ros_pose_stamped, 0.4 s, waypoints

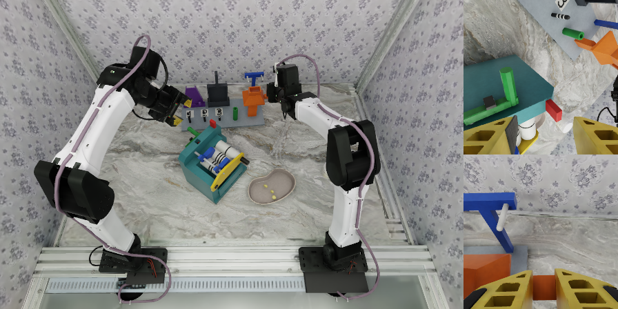R 574 -165 165, 82 8 -56, 9 -100 0, 14. L 384 147 262, 33 -44 -83, 65 -53 54, 40. Camera -112 -3 855, 50 1 -86, 0 -100 -1
right_pose: {position: {x: 0.5744, y: -0.1645, z: 0.1648}, orientation: {x: -0.883, y: -0.038, z: -0.468, w: 0.023}}
right_gripper: {position: 0.0141}
left_pose: {position: {x: 0.3838, y: 0.1467, z: 0.2617}, orientation: {x: 0.873, y: 0.394, z: 0.061, w: 0.281}}
left_gripper: {position: 0.0402}

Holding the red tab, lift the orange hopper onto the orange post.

right_pose: {position: {x: 0.5744, y: -0.1646, z: 0.1648}, orientation: {x: -0.881, y: -0.035, z: -0.470, w: 0.025}}
right_gripper: {position: 0.0000}
left_pose: {position: {x: 0.3743, y: 0.1535, z: 0.2225}, orientation: {x: 0.888, y: 0.401, z: 0.012, w: 0.226}}
left_gripper: {position: 0.0396}
